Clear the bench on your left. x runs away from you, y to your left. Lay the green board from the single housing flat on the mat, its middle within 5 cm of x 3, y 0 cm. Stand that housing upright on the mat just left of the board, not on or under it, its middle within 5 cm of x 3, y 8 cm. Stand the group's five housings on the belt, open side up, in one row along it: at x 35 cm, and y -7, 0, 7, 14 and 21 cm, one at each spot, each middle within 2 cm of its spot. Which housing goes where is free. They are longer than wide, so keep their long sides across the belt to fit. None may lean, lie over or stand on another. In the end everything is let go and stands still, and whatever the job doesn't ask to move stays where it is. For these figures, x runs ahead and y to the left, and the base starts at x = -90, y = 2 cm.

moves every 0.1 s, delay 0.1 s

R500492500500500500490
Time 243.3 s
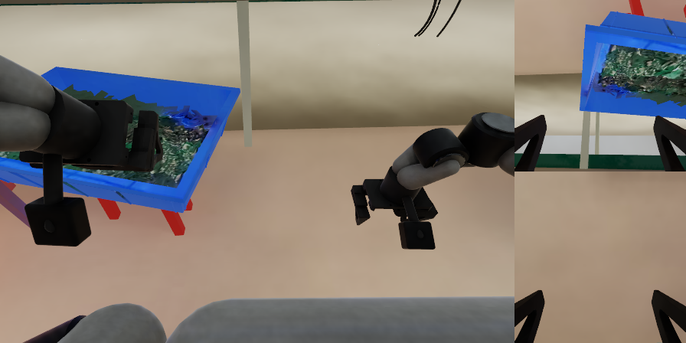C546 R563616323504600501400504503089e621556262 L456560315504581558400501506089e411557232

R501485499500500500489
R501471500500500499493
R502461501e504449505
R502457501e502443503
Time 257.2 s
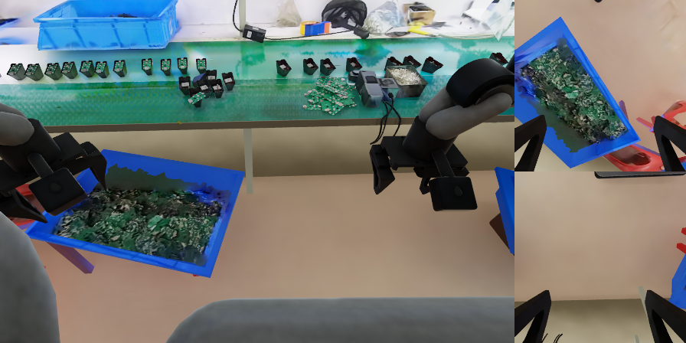C546 R563586324504600500400504502078e622525264 L426582312501600500432501427089e420500232

L498499499
L498499499
L498499499
L498500500
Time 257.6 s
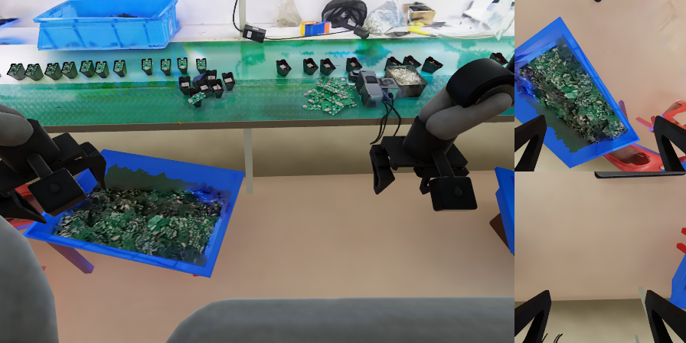C546 R563586324504600500400504502078e622525264 L426581312501600500432501426089e420500232

L498499500
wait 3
B505499501
B510498501
B515497501
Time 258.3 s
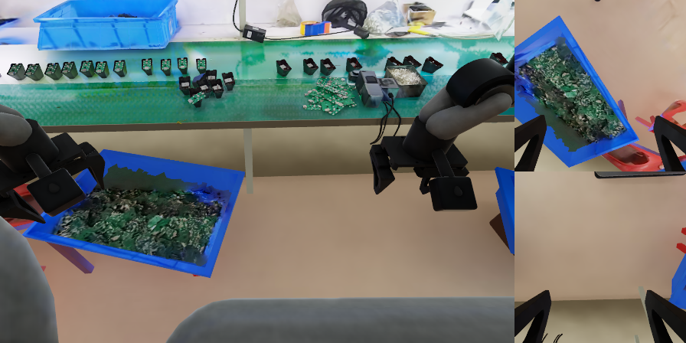C546 R563586325504600500400504501078e622525265 L425581313501600500432501426089e420500233

B518496500
B519495500
B519495500
B519495500
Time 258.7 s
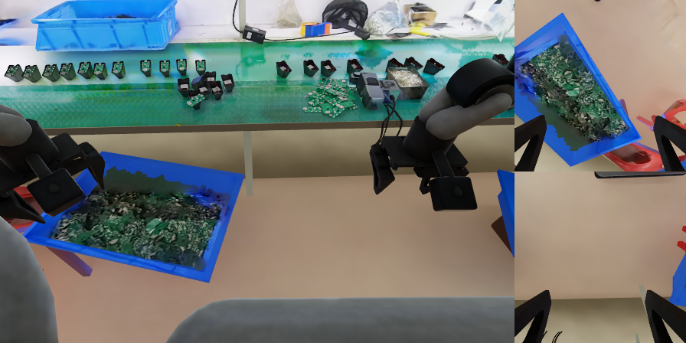C546 R561594323504600500400504502078e619532262 L423589311501600500432501427089e417507231

B519495500
B519495500
B519495500
B519495500
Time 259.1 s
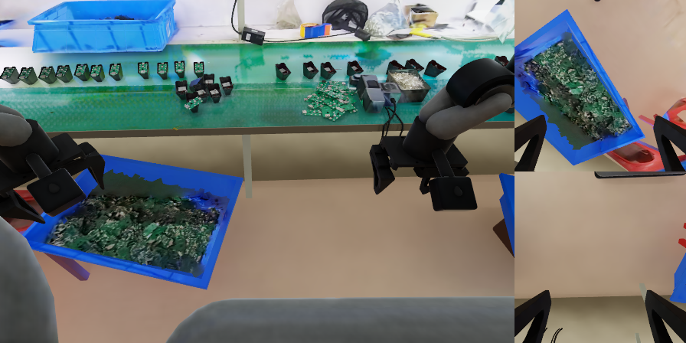C546 R560591326504600500400504503078e617529265 L422586316501600500431501427089e415504235

B519495500
B520495500
B520495500
B520495500
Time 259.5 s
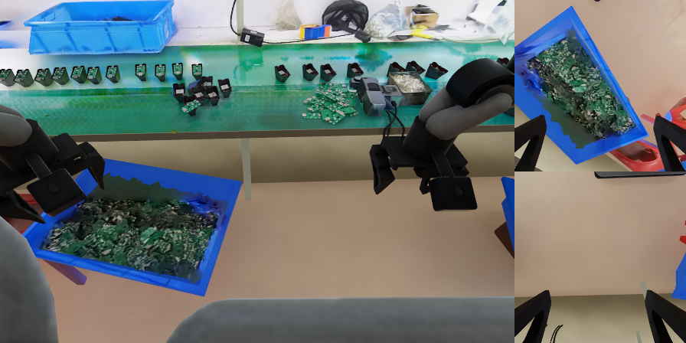C546 R563589325504600500400504503078e621528264 L425584314501600500432501427089e418502234

B519495500
B519495500
B519495500
B519495500
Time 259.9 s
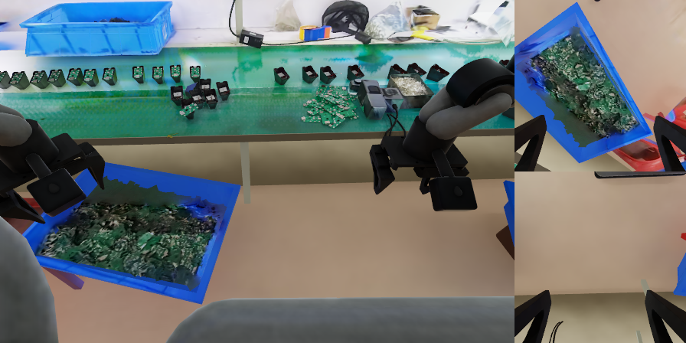C546 R562590325504600500400504503078e620528263 L424585315501600500431501427089e417503235

B519495500
B519495500
B519495500
B519495500
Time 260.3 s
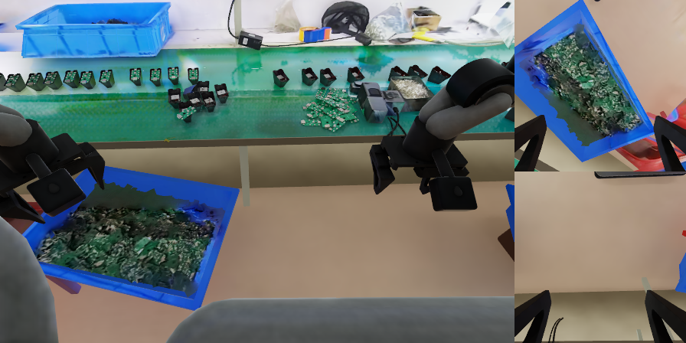C546 R564590324504600500400504503078e622528263 L426585313501600500432501427089e420503233

B519495500
B519495500
B520495500
B520495500
